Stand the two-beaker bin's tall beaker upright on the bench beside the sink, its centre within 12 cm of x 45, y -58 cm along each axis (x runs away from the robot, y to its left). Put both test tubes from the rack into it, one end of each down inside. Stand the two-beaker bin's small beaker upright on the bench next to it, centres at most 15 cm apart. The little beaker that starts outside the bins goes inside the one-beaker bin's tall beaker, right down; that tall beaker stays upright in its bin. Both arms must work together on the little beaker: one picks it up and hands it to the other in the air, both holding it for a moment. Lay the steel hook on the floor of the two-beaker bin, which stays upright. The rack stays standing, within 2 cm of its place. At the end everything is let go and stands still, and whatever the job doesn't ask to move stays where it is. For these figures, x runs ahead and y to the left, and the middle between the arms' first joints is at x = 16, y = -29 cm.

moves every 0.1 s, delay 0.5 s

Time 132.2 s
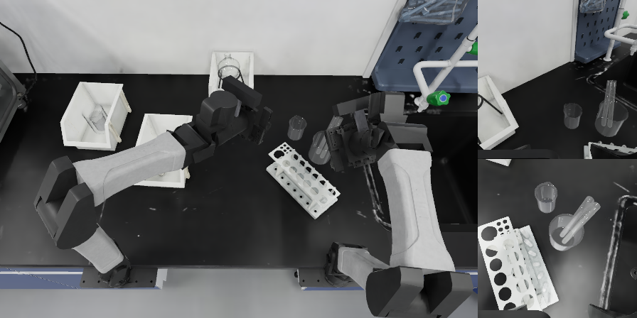C560 R571666344489585551594493532074 L510655376562534571576497435074

R494503499498496501500 L480505504495497504500
R496503500499497501500 L492501503
R496503500499497501500 L499497502
R496502499499497501500 L502495502
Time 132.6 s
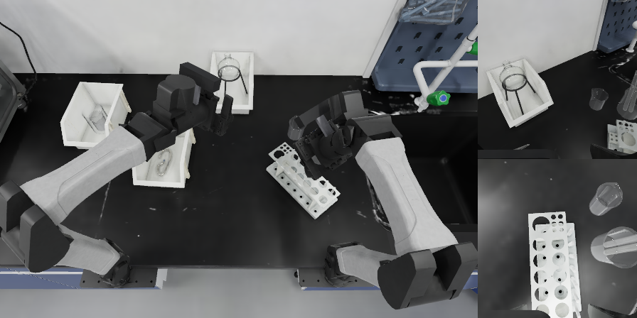C560 R556671343477590537581497558074 L485650377552544573583497444074

R496502500499497501500 L502495502
R497502500 L502495502
R497502500 L502494502
R498501499 L502495502
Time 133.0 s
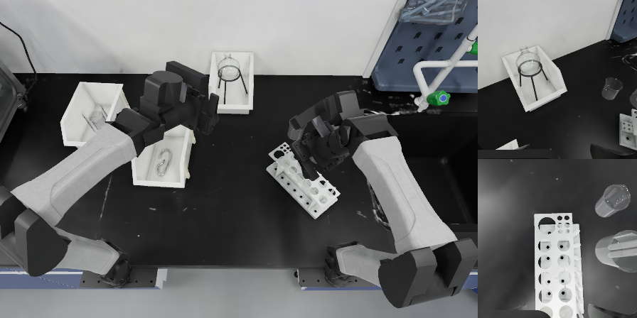C560 R555671343476590536580497560074 L477653377547550573585497448074

L502498502
L501502501
L501504501
L501504501
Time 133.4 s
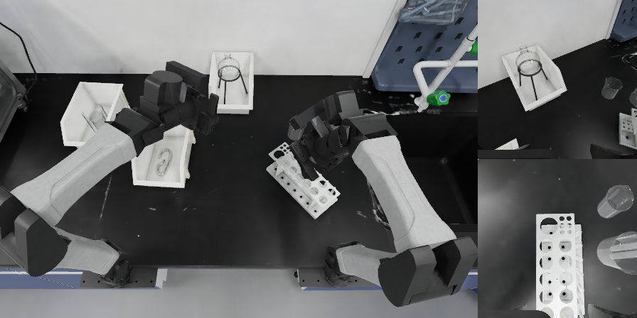C560 R554671343475590535579498562074 L477652377547550573585497447074

L501504501
L501502500
hold
hold
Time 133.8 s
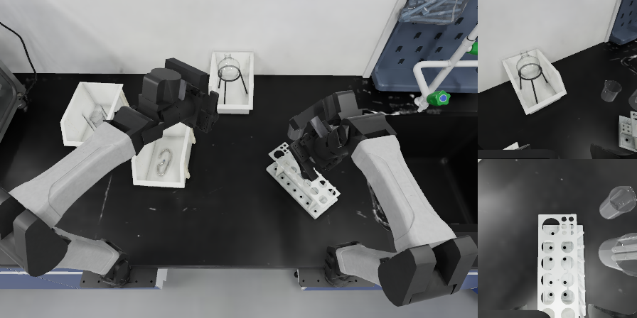C560 R554672343474590535578499562074 L478650378547549573585497447074

hold
R497509504
R495517507
R495516508
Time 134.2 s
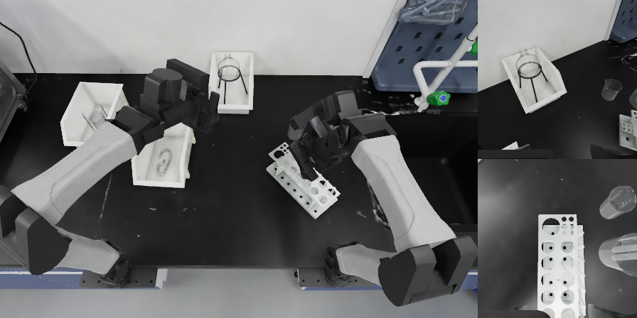C560 R554672343474590535578499562074 L478651378547550573585497447074

R495515512
R495513514503502499500
R494514514503502499500
R496513513502503499500
R498511513502504499500
R500507512502505499500
